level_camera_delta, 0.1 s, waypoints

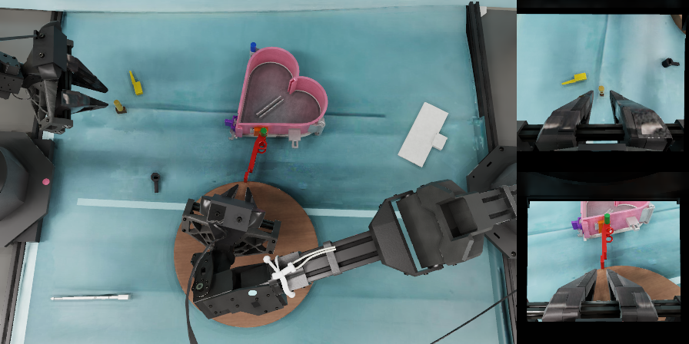R 3 760 181, 21 48 85, 97 0 -24, 14. L -241 743 345, 72 68 8, 10 2 -100, 24. Camera 815, 4 96 27, 100 -4 0

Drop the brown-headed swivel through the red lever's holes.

R500500501501499500499 L494505499498497502501
